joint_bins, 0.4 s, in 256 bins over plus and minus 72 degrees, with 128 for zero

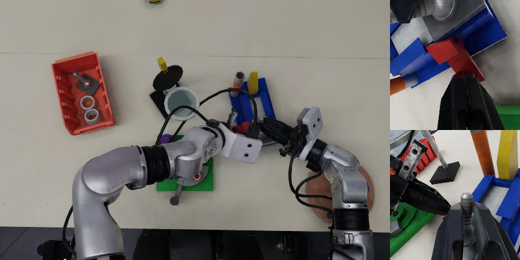R joints -22 -32 1 11 36 30 52, 333 -108 72, 52 82 -23, 71 -57 -42, 11. L joints -85 29 -91 5 -31 37 -19, 327 -45 33, 32 -43 -84, -85 26 -45, 0. Camera 146 33 851, 21 0 -98, 2 -100 0

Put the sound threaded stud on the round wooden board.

130 128 127 126 128 128 128 0 127 129 129 126 127 129 128 0
